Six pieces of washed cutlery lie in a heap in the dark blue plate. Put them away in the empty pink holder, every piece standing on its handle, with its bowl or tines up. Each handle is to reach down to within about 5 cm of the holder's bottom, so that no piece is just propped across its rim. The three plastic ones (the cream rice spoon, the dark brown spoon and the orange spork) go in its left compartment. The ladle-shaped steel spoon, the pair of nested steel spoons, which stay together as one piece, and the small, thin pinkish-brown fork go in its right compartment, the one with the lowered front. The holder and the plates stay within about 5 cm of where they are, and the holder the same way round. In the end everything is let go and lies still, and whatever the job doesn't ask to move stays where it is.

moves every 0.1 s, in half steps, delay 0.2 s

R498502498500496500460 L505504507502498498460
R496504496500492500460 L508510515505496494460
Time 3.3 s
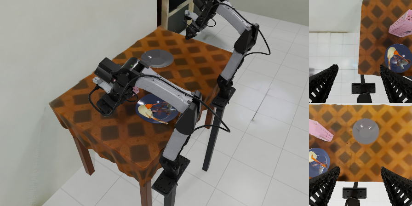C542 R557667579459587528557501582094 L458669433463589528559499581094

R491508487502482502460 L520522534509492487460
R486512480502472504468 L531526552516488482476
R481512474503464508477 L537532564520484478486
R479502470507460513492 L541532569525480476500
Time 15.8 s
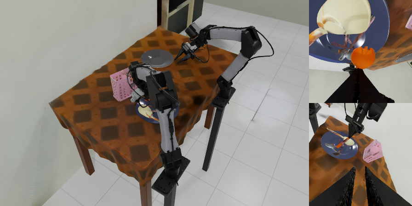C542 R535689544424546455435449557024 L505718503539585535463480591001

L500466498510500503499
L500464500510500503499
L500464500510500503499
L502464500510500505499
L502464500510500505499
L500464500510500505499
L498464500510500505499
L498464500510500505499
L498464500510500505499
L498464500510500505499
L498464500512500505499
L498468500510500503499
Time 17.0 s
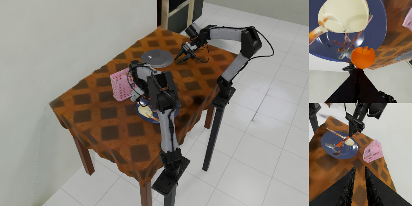C542 R535689544424546455435449557024 L505716502538585536463479590001

L500478502508500503499
L500490502
L502494502
L500494502
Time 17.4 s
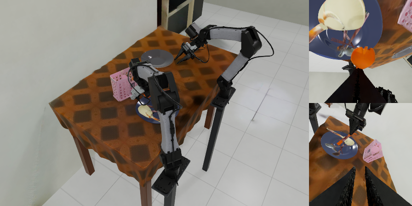C542 R535689544424546455435449557024 L505713502537584539463475590001

L500494502
L500494502
L500494502
L500494502
L500494502
L500494502
L500494502
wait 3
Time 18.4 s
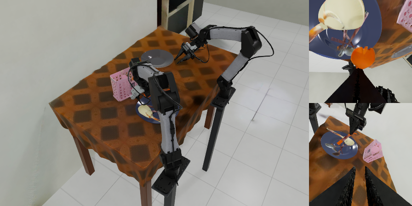C542 R535689544424546455435449557024 L505712502537584539463475589001

hold
L498496500502502502499
L498490502504504504499
L492476503509510513499
L485460506514516520499
L477440512521522530499
L468426515524526539499
L466418517526528543499
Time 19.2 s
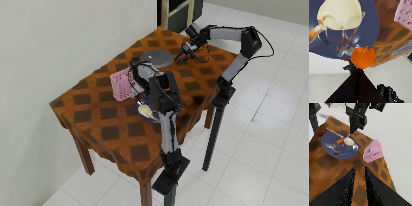C542 R535689544424546455435449557024 L504710503535584541468470590001

L465418512525528547499
L463422512523528549499
L463422510521528548499
L463422512521530550499
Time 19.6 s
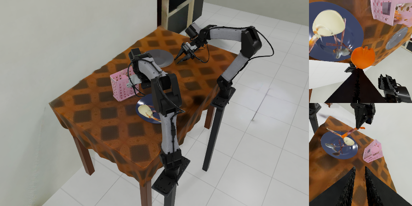C542 R535689544424546455435449557024 L501699505528584548483455588001

L463420512521530550499
L461426512521528552499
L456428513518526554499
L448436517518526556499
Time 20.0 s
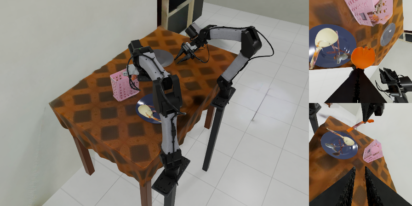C542 R535689544424546455435449557024 L496687507516583554508444583001

L441440522518526556499
L435452527518524556499
L426458530516524558499
L418458538518520560499
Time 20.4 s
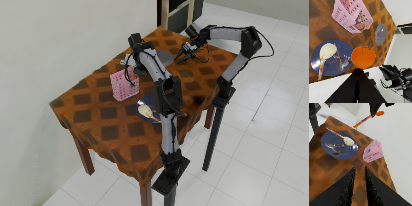C542 R535689544424546455435449557024 L491679509507580559532442575001

L413454545520520562499
L412458551518520562499
L410460553515518564499
L408464555513518564499
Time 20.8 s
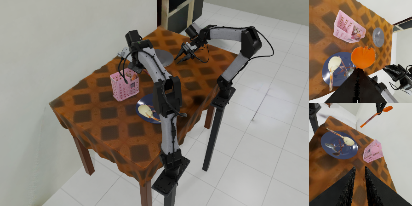C542 R535689544424546455435449557024 L485674510498577563550446567001

L408468557511516564499
L405470560511514564499
L404468566513512564499
L410470573514510560499
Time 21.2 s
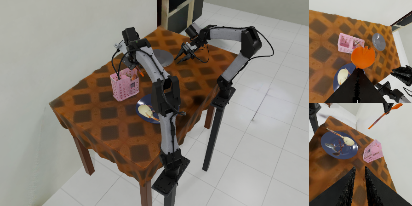C542 R535689544424546455435449557024 L475669515485571569571460557001

L416472574514506554499
L422474570513504548499
L436476556512500535499
L442476550513498532499
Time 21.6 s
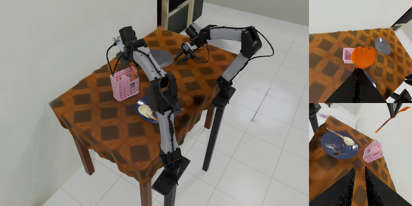C542 R535689544424546455435449557024 L467667521475565572583476550001

L445478546513498528499
L447482547513498526499
L447484547512496523499
L449486545512496523499
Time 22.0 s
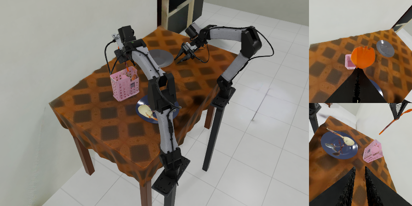C542 R535689544424546455435449557024 L463665525471560574586483548001

L454486539510496519499
L456486540510496519499
L454486539510494519499
L456486538510494517499
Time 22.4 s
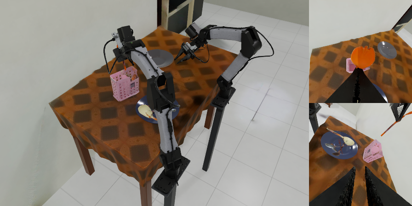C542 R535689544424546455435449557024 L461665528469558575588487546001

L458490534510494515499
L463490530511494513499
L465490528509494513499
L465492526509494511499
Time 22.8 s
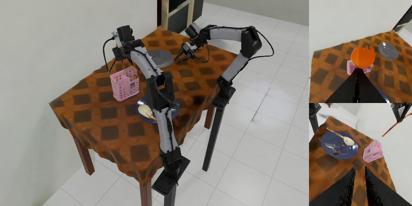C542 R535689544424546455435449557024 L460664529467556576588489546001

L465494524507494511499
L467494527507494511499
L467494527507494511499
L467494527507494511499
L467496525507494509499
L467496525507494509499
L469496525507496509499
L469496525507496509499
L469496525507496509499
L467496525507494509499
L467496525507494509499
L471496523507496509499
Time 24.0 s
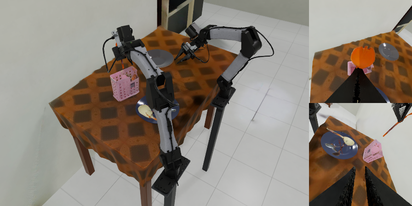C542 R535689544424546455435449557024 L459664530466555576588490546001

L474490517507496509499
L476488518507496509499
L476490518507496507499
L476490516507496507499
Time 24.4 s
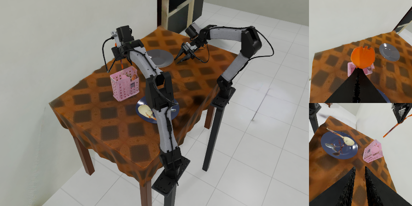C542 R535689544424546455435449557024 L458664531466555576588491546001

L476490516507496507499
L478490516507496507499
L478492518507496507499
L478492518507496507499
L478492518507496507499
L480492516507496507499
L480492516505496507499
L482496514506496505499
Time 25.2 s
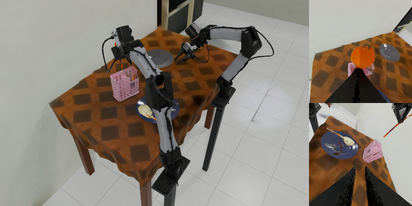C542 R535689544424546455435449557024 L458664531465554577588491546001

L483496512504496504499
L485496510504496504499
L485496510504496504499
L485496508504496504499
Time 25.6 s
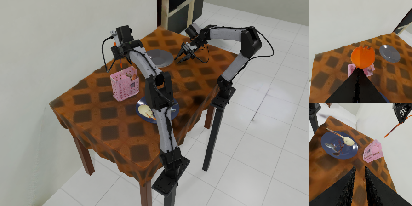C542 R535689544424546455435449557024 L457663532465553577588491547001

L485496510504498504499
L493512505498500500499
L502526500492502495499
L495548508489500493499
L488572515485500492499
L484594520483498490499
L482604522481498490499
L484606520481498490499
L486608517479498490499
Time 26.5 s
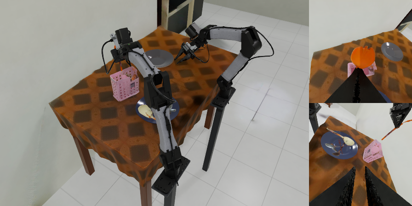C542 R535689544424546455435449557024 L456671534466558574588492547001

L488614517479500490499
L488616515479500490499
L490616515479500490499
L493608513481500490499
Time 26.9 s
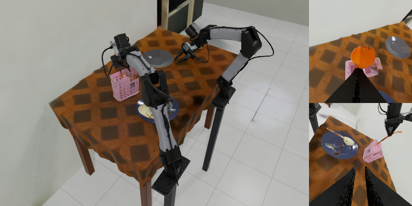C542 R535689544424546455435449557024 L455684536468565569587492548001

L493586507485500492499
L495570506487500493499
L495560506488500495499
L496550504490500495499
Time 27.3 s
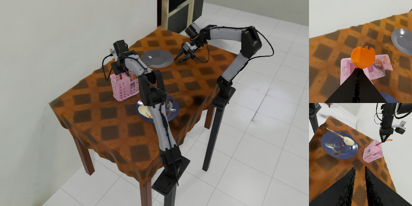C542 R535689544424546455435449557024 L454697538471572564587492548001

L496550504490500495499
L496544504492500495499
L496536504492500497499
L496538504494500497499
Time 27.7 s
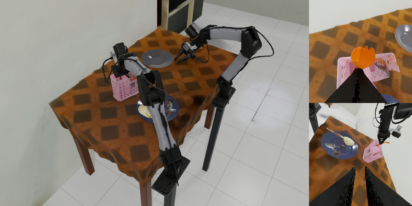C542 R535689544424546455435449557024 L454703539472574561587492549001

L496536504494500497499
L496536504494500497499
L496538504494500497499
L496540504492500497499
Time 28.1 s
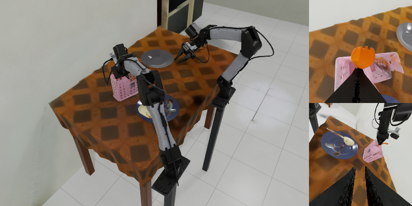C542 R535689544424546455435449557024 L454705539473575560587493549001

L495538506494500497499
L496532504494500497499
L496524504
L496518504
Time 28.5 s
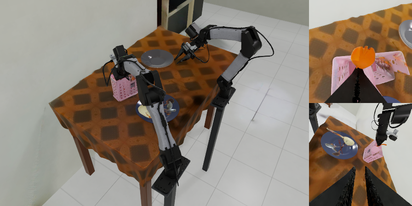C542 R535689544424546455435449557024 L454708539473577559587493549001

L496516504
L496516504
L496518502
L498518500
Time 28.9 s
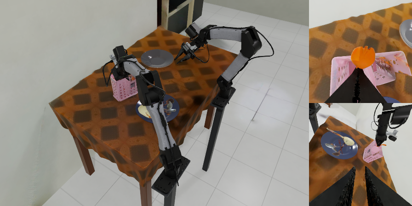C542 R535689544424546455435449557024 L453709539474577559587493549001

L498514498
L498514498
L498514498
L498514498
L498512500
L498510500
